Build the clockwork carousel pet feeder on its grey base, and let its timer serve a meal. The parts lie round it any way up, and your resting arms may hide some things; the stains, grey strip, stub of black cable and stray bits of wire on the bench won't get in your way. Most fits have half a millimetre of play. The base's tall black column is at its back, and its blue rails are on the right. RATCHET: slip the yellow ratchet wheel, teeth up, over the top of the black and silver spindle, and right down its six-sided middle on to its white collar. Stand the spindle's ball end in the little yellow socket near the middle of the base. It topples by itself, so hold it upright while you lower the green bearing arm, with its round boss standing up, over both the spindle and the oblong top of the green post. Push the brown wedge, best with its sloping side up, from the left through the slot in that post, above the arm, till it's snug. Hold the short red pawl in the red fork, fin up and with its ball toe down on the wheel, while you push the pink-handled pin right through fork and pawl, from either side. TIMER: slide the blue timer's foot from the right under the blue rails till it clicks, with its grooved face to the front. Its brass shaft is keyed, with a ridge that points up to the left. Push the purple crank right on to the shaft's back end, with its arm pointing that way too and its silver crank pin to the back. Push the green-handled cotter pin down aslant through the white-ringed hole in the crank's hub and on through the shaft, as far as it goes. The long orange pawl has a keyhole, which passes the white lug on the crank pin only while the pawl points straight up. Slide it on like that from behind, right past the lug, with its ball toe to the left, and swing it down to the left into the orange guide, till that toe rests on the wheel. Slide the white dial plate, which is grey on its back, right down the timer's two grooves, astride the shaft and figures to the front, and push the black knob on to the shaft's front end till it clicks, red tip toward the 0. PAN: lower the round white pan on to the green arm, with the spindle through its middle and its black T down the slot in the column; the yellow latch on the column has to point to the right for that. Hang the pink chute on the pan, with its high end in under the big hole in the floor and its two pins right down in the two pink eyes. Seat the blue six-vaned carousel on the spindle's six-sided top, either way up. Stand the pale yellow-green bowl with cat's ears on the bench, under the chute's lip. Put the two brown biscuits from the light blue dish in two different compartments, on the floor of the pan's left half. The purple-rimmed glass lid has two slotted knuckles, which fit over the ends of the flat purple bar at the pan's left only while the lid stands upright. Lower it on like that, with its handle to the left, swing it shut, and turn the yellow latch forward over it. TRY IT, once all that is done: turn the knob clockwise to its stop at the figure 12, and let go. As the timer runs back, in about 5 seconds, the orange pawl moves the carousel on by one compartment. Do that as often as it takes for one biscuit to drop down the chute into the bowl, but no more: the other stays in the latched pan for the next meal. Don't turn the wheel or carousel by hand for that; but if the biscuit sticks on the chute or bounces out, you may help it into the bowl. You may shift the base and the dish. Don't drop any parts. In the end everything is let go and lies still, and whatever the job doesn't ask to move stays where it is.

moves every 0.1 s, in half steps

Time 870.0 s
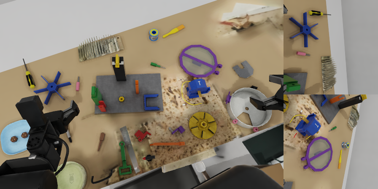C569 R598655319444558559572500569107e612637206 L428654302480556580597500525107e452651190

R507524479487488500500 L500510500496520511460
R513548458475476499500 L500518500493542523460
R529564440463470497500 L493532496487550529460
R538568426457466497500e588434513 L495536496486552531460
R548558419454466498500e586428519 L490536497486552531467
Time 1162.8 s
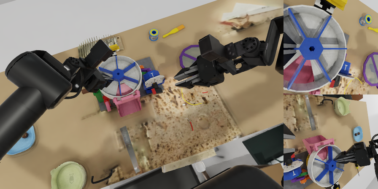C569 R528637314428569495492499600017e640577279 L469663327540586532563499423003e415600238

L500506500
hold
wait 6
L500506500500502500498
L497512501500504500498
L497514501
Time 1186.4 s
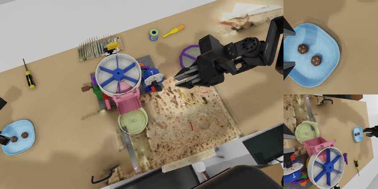C569 R528637314428569495492499600017e640577279 L367688278499600501588501453047e402593213

L508500502
L508500502
L508500502
L508500502
L507498504
L507498504
L505500504
L505500504
L503498503
L503498503
L503498503
L503500503
L503500503
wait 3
L501514504
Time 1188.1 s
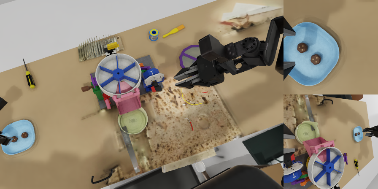C569 R528637314428569495492499600017e640577279 L367689278500600501588500453047e402593214

L500528506
L501538503
L500542500
L501542498
L501542496
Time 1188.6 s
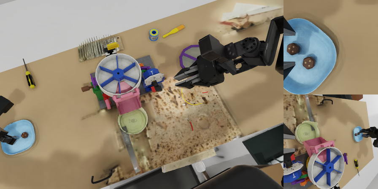C569 R528637314428569495492499600017e640577279 L367698279500600501588500453047e404598218

L501534496
L501526498
L501514498
L501506498
hold
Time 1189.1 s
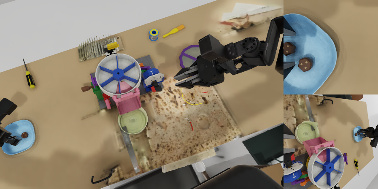C569 R528637314428569495492499600017e640577279 L367702279500600501588500453047e405600219

hold
L500502500498500499460
L500502500498500499460
L500502500500500500466
L499502496499500502477
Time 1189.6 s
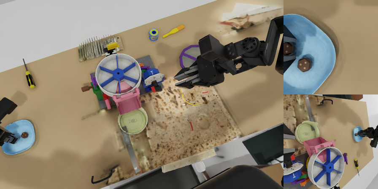C569 R528637314428569495492499600017e640577279 L367702279500600500588500453024e406600220

L499502496499500502477
L499502496500500500477
L499502496
L499502496
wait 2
L501482498
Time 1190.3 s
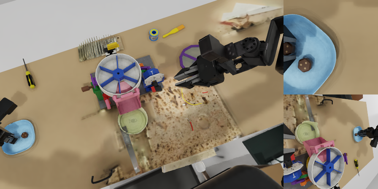C569 R528637314428569495492499600017e640577279 L368702279500600500588500453024e405600219

L501464498
L497438503
L496424505
L496448507
L498480508
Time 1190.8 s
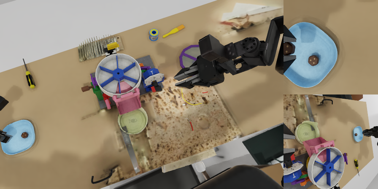C569 R528637314428569495492499600017e640577279 L368690279500600501588500453024e402593215

hold
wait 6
L525478527500510500490
L551454552500518500490
L569440574503524499490
L573440575503526499490
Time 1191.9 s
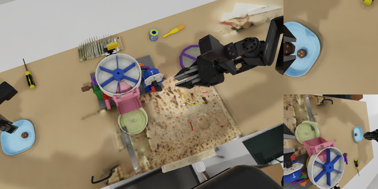C569 R528637314428569495492499600017e640577279 L378681289501600500582500442024e403589219

L578442572502528501490
L580444571502528501490
L585446570502528501490e514488536
L585448569504528501490e516492536
L594456567504528499490
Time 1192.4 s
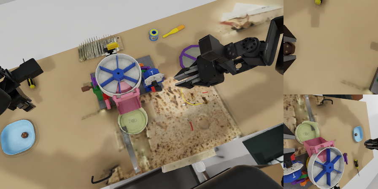C569 R528637314428569495492499600017e640577279 L399667306500600502565501424024e406584228

L594456563504528501490
L597458564505528504490
L599462560505528504490
L604468556506528502490
L605470554508528502490
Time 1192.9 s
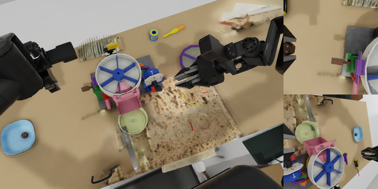C569 R528637314428569495492499600017e640577279 L424658321499600506544506410024e413580239

L608476548510530503490
L612480545510530503490e534506540
L613488540510528503490e536512539
L620498533508528500490
L607502525508524500490
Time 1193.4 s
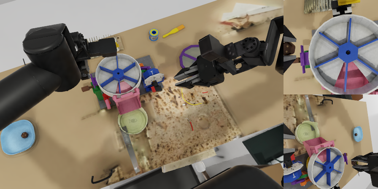C569 R528637314428569495492499600017e640577279 L452654331498599515520515403024e422581249

L594504521508522500490
L551506510504512501490
L518504502
hold
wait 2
L501524503
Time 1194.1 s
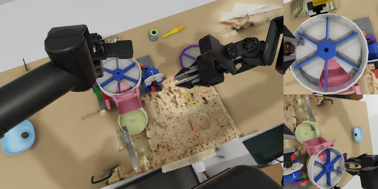C569 R528637314428569495492499600017e640577279 L461655333498598518513518402024e426582252

L501544504499500497490
L503548503
L501540504
L501528504
L501524503
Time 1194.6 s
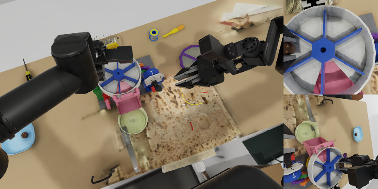C569 R528637314428569495492499600017e640577279 L461664335499599517513517402024e427587253

L501512503
L502506501
hold
hold
hold
L503500499501500498514
